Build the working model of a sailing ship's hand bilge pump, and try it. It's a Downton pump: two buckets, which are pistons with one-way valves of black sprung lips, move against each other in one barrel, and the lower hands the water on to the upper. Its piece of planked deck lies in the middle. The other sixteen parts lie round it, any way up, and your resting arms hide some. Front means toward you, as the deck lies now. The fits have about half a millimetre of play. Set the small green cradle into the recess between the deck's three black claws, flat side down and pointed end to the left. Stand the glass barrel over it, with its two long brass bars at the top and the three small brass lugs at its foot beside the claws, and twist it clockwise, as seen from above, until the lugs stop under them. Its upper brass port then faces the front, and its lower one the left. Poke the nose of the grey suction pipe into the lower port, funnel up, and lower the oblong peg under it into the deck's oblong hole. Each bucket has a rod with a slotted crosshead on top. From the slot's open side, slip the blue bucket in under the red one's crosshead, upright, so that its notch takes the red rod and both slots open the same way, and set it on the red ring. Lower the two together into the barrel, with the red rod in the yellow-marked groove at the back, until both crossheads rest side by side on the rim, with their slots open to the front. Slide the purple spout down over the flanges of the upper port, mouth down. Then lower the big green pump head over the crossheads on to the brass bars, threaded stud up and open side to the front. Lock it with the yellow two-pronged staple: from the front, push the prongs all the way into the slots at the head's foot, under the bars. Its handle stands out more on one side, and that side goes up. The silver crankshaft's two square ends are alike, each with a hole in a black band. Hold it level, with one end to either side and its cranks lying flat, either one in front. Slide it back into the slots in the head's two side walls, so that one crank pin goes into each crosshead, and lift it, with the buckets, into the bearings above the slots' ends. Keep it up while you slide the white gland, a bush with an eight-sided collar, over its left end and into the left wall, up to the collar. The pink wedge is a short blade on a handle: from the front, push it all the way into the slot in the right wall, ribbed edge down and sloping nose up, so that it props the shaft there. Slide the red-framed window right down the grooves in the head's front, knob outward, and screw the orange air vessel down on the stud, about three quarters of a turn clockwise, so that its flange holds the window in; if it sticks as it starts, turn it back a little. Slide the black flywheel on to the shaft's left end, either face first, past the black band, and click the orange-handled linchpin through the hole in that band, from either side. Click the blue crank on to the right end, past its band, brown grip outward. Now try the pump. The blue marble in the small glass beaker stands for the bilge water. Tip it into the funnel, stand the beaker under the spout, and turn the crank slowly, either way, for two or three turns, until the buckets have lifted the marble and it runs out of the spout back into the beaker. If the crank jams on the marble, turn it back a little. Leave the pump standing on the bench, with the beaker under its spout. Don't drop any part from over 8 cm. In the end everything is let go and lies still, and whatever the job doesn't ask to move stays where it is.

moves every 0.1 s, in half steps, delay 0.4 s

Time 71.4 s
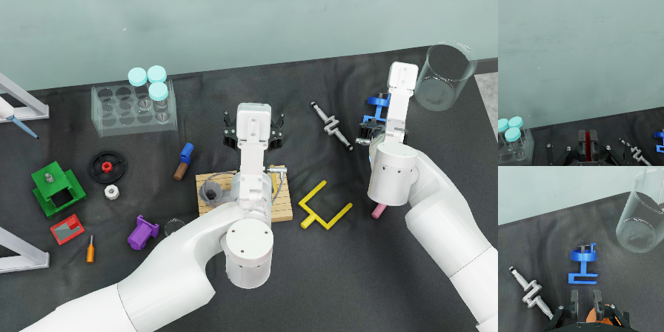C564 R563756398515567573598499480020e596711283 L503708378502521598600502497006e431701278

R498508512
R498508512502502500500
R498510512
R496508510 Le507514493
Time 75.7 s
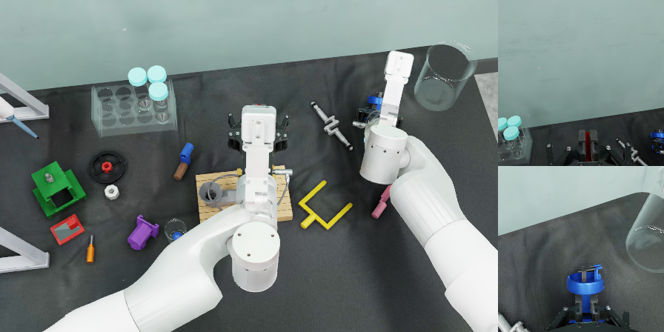C564 R565766411517567573597500478010e585706291 L504707378503521598600501497006e433705276

R500490502
R500496502
R500496502
hold
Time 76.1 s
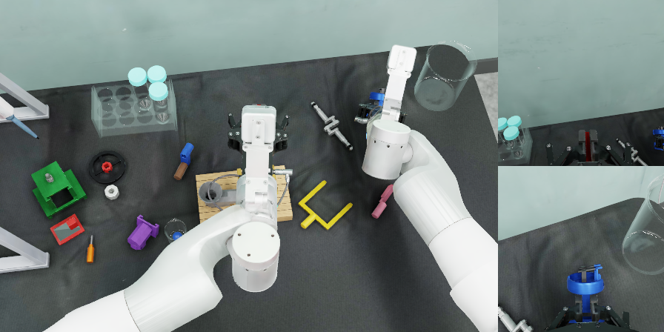C564 R565761411517567573597500478010e587706291 L504707378503521598600501497006e433705276

R498496502
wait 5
R498482498497490493491
R497462495496478487491
R497450491498470486491
R496452485499466484491
R495456479501464484491
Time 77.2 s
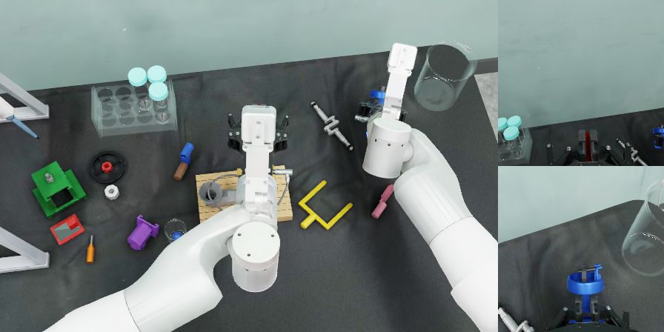C564 R565760410516567572598498480010e589705291 L504707378503521598600501497006e433705276

R494456479503462484491
R494460475505464483491
R495460473509464483491
R489464470511464486491
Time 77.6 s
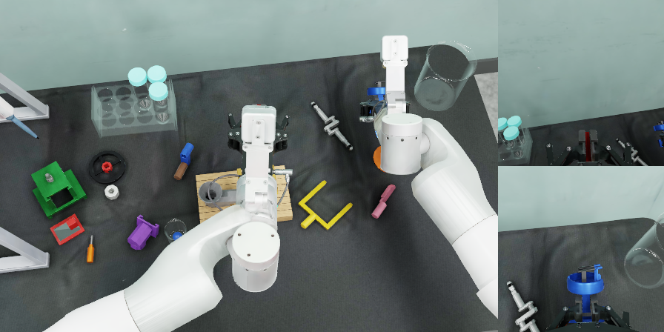C564 R563750408505567574599488504010e598702290 L504707378503521598600501497006e433705276

R493466470511466486491
R489466470513466486491
R489466470516466487491
R489472470518466487491
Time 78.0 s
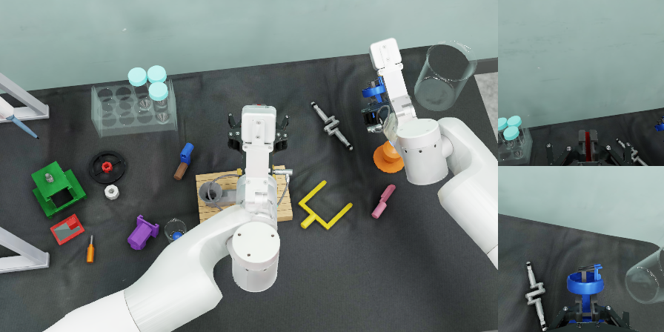C564 R560742402492563577593477529010e610697286 L504707378503521598600501497006e433705276

R489476468518468487491
R489476468521470485491
R487476469521470485491
R485480469521470485491
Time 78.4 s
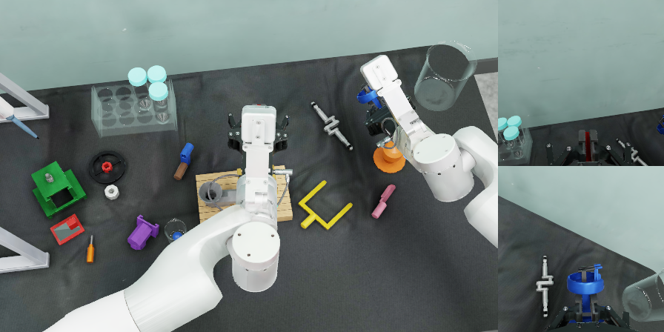C564 R556736396478556580580464547010e620692282 L504707378503521598600501497006e433705276

R487478469522472488491
R487482469524474488491
R487484469525474486491
R483492467525474484491
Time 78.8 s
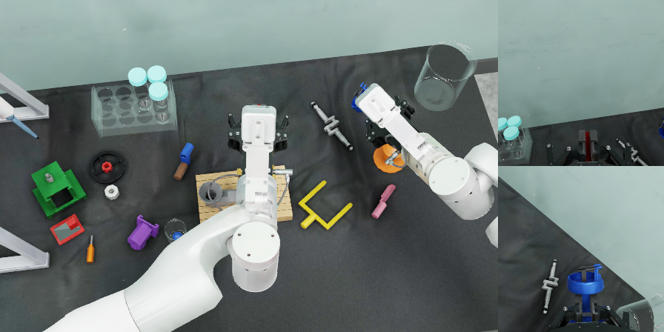C564 R553730390465546582564449557010e627688277 L504707378503521598600501497006e433705276

R485490467525476484491
R485492469525478484491
R485490469527478484491
R483492469527480484491
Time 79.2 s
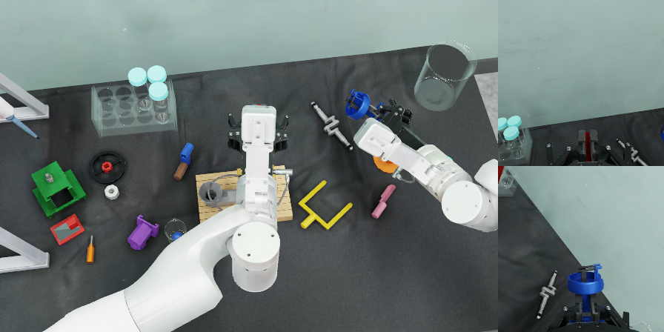C564 R549725385453534581547432556010e632685273 L504707378503521598600501497006e433705276

R485494471527480484491
R481494470527480484491
R484494473527482482491
R483494471528482480491
